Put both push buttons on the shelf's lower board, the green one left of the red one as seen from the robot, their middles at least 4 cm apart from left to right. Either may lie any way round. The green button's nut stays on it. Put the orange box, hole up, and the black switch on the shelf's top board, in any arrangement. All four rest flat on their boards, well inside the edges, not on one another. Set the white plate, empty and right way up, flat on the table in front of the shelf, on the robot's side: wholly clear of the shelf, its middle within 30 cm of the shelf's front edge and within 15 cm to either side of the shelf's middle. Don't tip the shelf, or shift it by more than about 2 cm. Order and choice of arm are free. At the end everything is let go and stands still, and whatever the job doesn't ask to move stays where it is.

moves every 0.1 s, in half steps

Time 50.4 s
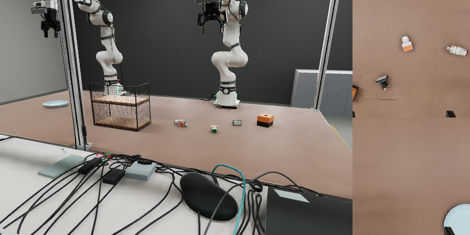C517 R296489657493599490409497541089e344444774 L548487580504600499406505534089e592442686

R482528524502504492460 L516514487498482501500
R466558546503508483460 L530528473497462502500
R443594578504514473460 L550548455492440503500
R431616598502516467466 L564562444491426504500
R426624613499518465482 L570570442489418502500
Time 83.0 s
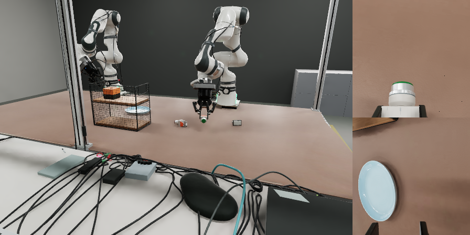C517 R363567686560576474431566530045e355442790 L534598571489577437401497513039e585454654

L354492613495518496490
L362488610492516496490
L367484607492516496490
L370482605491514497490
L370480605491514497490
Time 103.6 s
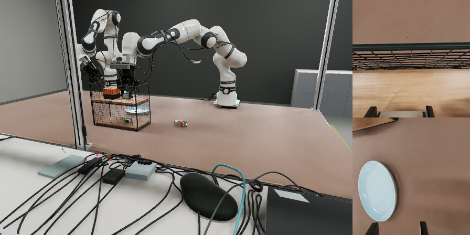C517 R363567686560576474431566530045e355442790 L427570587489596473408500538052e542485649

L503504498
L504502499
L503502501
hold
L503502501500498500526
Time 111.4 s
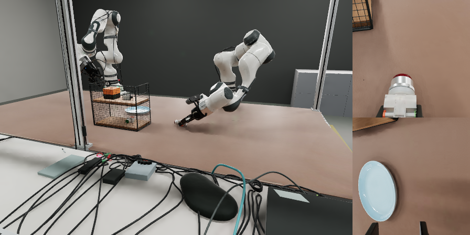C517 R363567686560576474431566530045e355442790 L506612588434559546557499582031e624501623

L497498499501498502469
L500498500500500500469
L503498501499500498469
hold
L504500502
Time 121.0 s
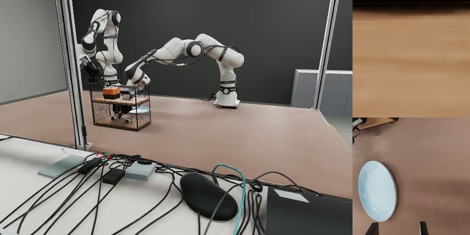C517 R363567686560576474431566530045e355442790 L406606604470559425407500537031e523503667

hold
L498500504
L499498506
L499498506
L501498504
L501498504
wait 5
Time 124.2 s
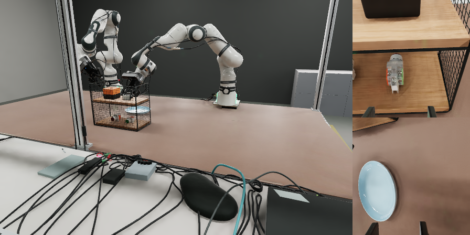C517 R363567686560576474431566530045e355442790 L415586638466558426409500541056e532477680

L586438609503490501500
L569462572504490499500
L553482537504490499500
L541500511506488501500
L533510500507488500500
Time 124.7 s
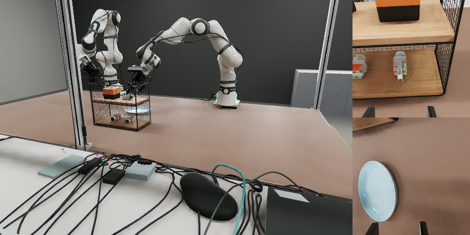C517 R363567686560576474431566530045e355442790 L421578649466557425409501542056e538468685

L528514499507488500500
L525512498507488500500
L519506500506490501500
L512500500503494501500
L506498501
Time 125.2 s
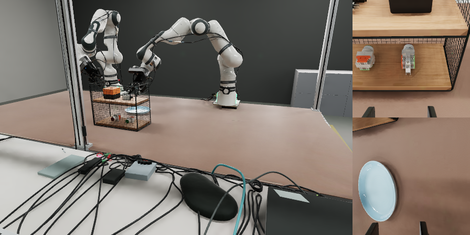C517 R363567686560576474431566530045e355442790 L424580649470559425407500538056e538468685

L503496501
hold
hold
hold
hold
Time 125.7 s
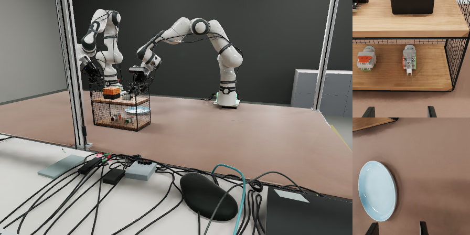C517 R363567686560576474431566530045e355442790 L425580649470559425407500537056e538468685

hold
hold
hold
hold
hold
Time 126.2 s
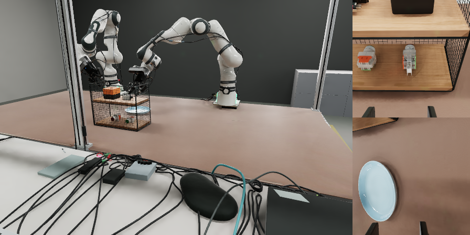C517 R363567686560576474431566530045e355442790 L425580649470559425407500537056e538468685

hold
hold
hold
hold
hold
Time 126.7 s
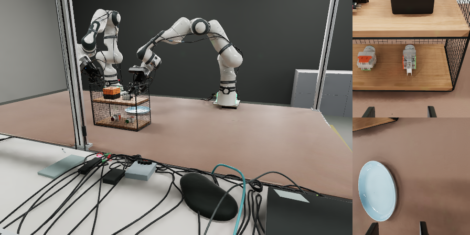C517 R363567686560576474431566530045e355442790 L425580649470559425407500537056e538468685

done
